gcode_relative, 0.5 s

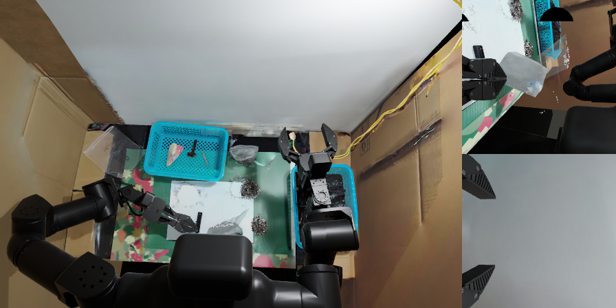R 482 -242 278, 96 13 -24, 13 -99 1, 108. L 188 90 44, -36 -88 -30, -93 38 0, 1. Camera 80 -49 1229, 30 2 -95, 3 -100 -1

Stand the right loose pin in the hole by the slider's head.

T2 G91 G1 X-0.6 Y-1.0 Z-2.5 A0.0 B0.0 C0.0 S0.0
